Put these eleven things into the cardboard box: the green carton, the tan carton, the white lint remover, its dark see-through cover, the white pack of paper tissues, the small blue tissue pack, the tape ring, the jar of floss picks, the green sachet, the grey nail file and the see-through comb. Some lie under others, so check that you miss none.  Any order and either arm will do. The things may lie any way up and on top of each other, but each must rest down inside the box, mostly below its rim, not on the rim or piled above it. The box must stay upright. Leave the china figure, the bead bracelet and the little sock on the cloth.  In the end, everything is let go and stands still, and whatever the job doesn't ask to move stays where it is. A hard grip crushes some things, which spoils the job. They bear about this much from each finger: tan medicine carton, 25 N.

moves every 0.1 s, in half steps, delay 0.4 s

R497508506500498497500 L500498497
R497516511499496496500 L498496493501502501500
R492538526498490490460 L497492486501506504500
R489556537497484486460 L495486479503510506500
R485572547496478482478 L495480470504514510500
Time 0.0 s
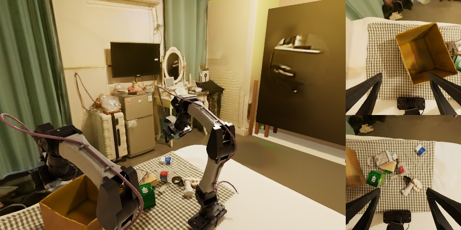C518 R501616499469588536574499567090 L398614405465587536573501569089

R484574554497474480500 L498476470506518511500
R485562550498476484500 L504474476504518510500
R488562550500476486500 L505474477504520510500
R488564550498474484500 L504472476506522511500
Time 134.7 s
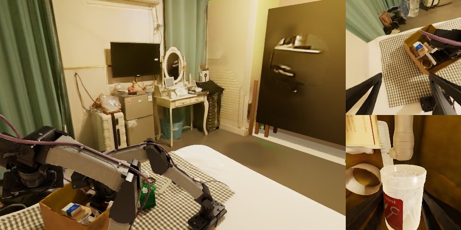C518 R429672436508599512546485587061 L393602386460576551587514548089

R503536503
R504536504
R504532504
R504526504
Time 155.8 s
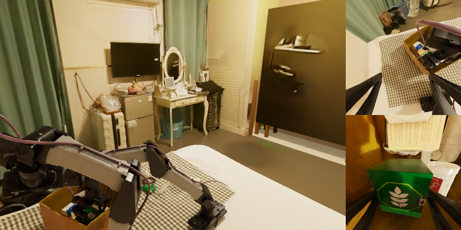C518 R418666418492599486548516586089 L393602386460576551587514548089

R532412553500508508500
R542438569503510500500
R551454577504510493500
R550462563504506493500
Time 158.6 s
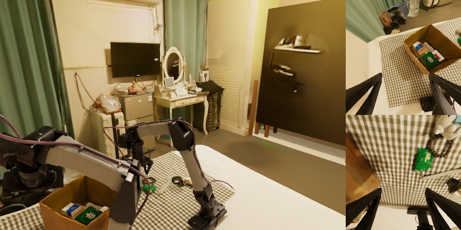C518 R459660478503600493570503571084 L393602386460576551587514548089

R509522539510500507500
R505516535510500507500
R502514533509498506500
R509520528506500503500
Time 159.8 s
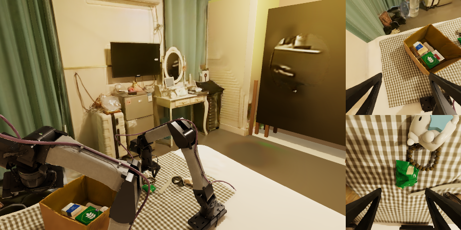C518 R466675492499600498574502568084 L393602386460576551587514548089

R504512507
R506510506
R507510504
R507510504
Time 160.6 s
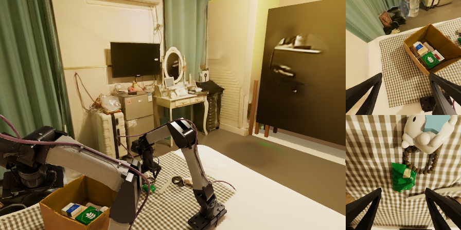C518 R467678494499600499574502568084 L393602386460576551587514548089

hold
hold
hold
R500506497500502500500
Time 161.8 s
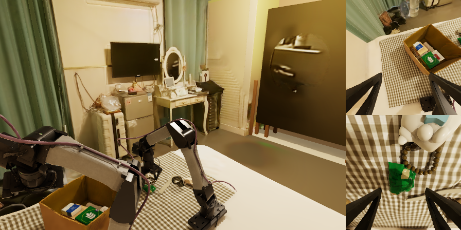C518 R468681494500600498574501568084 L393602386460576551587514548089

R493516499
R494516497
R494514497
R496516499
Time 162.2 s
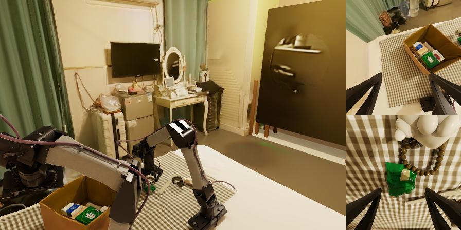C518 R469683494501600498575501566084 L393602386460576551587514548089

R494516500
R494516500
R494516497
R494516497
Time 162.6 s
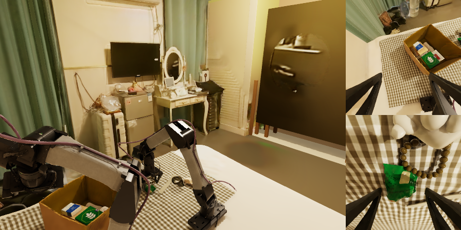C518 R469686494501600498575501566084 L393602386460576551587514548089

R494516497
R494516500
R494516500
R500500500500500500500
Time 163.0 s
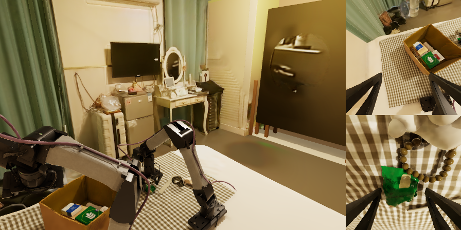C518 R469688494501600498575501566084 L393602386460576551587514548089

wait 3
R499500501500500500495
R497500500500500500495
R497500500500500500490
R497500500500500500490
R497500500500500500490
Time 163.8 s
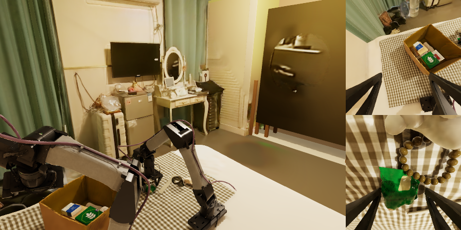C518 R469689494501600499575500566083 L393602386460576551587514548089

R497500500501500501490
R497500500500500503490
R496500499499500501490
R499500499499500501490
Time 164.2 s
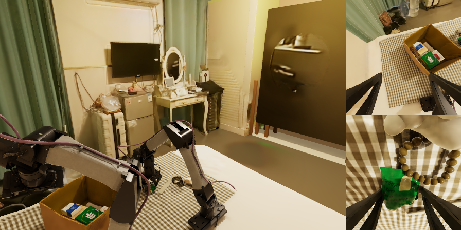C518 R469689494501600499575500566070 L393602386460576551587514548089

R499500499500500500495
R497500500501500501495
R499498496500500500495
R501496490500500500505
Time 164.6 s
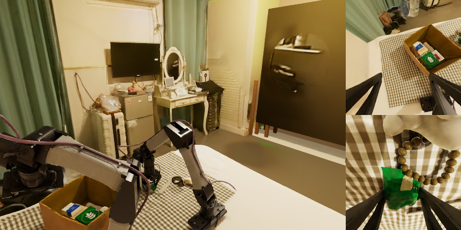C518 R469690494501600499575500566064 L393602386460576551587514548089

R505492480
R510488470
R511474463
R511462457
R510436470
R507414482
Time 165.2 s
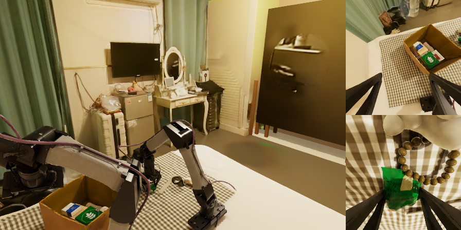C518 R469689494501600499575500566064 L393602386460576551587514548089

R506424491
R500444494
R503464494
R504474493
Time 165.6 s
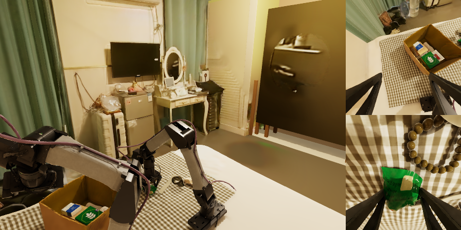C518 R470687489502600499574499567064 L393602386460576551587514548089

R500474494
R499474496
R497476497
R496480501
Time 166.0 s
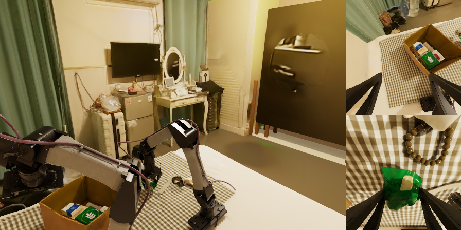C518 R470682489502600499575499566064 L393602386460576551587514548089

R497490503
hold
hold
hold
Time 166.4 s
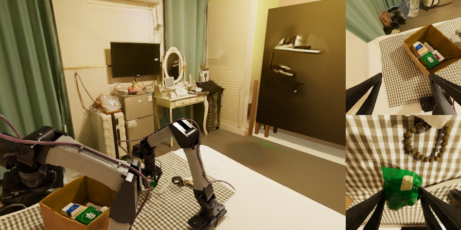C518 R471679488502600499575499566064 L393602386460576551587514548089

R499494499
R497488497
R487468490500502503500
R476452485500504506500
R460428472500506508500
R449414461499510510500
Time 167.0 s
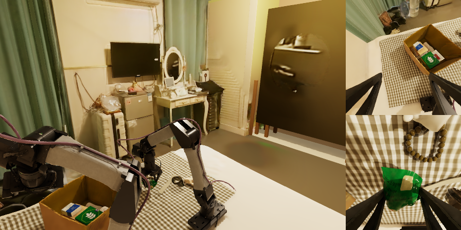C518 R470678488501600499575500566064 L393602386460576551587514548089

R437408447496512510500
R434406439494516511500
R436412437493518510500
R440420439492518506500
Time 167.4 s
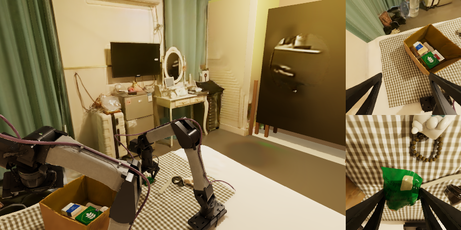C518 R465670486498600501576501565064 L393602386460576551587514548089

R444432443490518504500
R447448448490518502500
R448470450489518497500
R444478451490518499500
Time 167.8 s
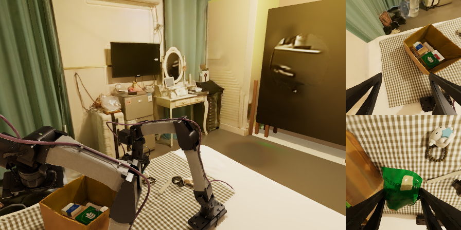C518 R452652477487599502578509562064 L393602386460576551587514548089

R437490450492518500500
R434500450492518503500
R446512461493514502500
R442522463493516504500
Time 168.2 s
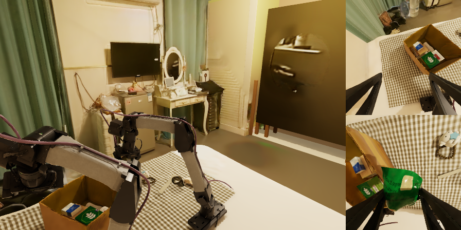C518 R441638468480598500581517557064 L393602386460576551587514548089

R434524461493516507500
R426522461496514510500
R413522457495514517500
R408522457496516521500
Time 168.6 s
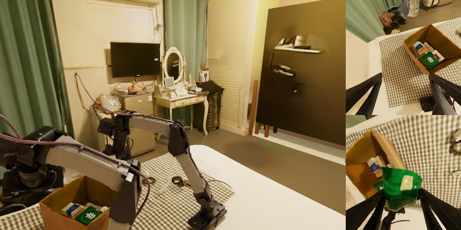C518 R432634460475597498583522551064 L393602386460576551587514548089

R415522467496514521500
R408520466496514524500
R402518466496516527500
R411516471498514525500
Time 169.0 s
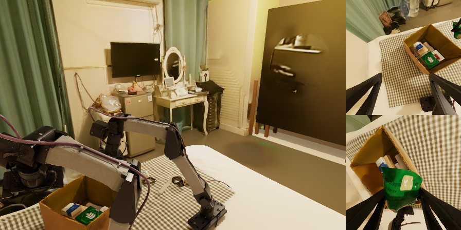C518 R424634452470595497584528546064 L393602386460576551587514548089

R406516467496514527500
R401516467496514530500
R412518476498512525500
R409524473496512524500
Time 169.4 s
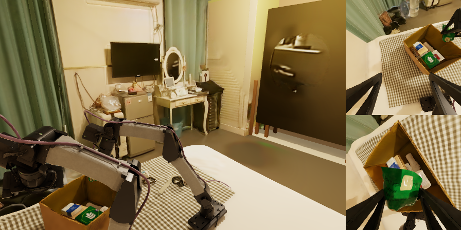C518 R414635444460592496583538540064 L393602386460576551587514548089

R408530472496514524500
R411552471496512518500
R418572473497512511500
R436588485500508503500
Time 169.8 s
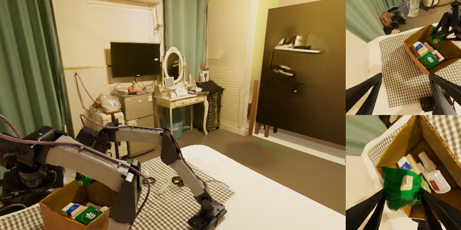C518 R405635438451587495581548535064 L393602386460576551587514548089

R449588498503508497500
R462578505504506496500
R469564506504504496500
R473554505504504496500
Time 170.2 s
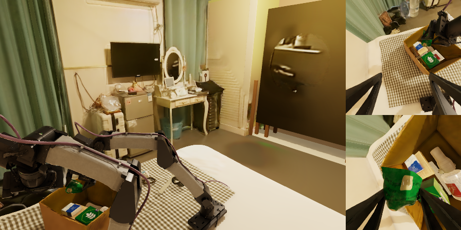C518 R396641432446584494579553530064 L393602386460576551587514548089

R476548505504502496500
R482550504506502494500
R489554506504502493500
R490554504506502491500
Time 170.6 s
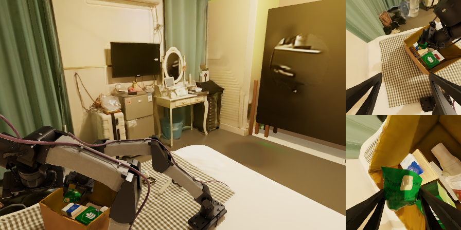C518 R393651431450586495582549528064 L393602386460576551587514548089

R489554506506500491500
R489554506506500491500
R492552506506500491500
R492546506504500493500
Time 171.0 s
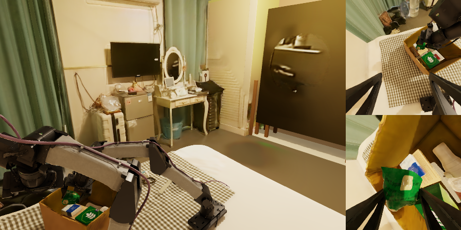C518 R392653431451587495583548528064 L393602386460576551587514548089

R490538504504500496500
R489534506
R489534506
R489534506
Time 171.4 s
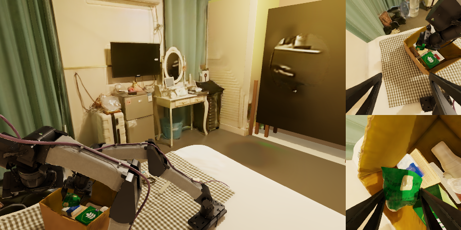C518 R392656431454589495585545528064 L393602386460576551587514548089

R489534506
R489530506
R490516504
R492502503
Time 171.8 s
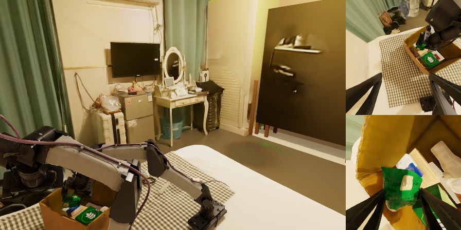C518 R392657431455589495585545528064 L393602386460576551587514548089

R492492503
R494492500
R497494500
R500494500
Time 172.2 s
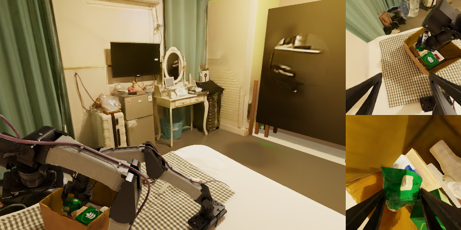C518 R392662432457590497586542528064 L393602386460576551587514548089

R500494500
R501496499
hold
hold
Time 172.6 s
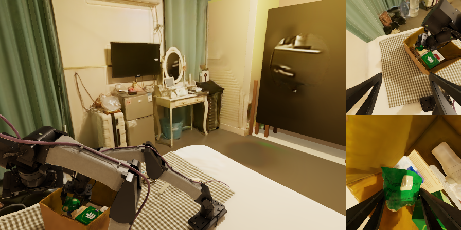C518 R391661432456590497586543528064 L393602386460576551587514548089

hold
hold
hold
hold
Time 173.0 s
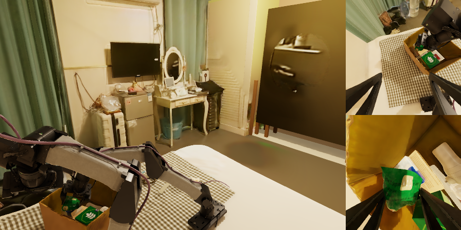C518 R390661432455589497585544529064 L393602386460576551587514548089

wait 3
R503500500500500500514
R503500500500500500512
R503498500500500500507
R497490500
R497488500
R497488500
R497484500499502504500
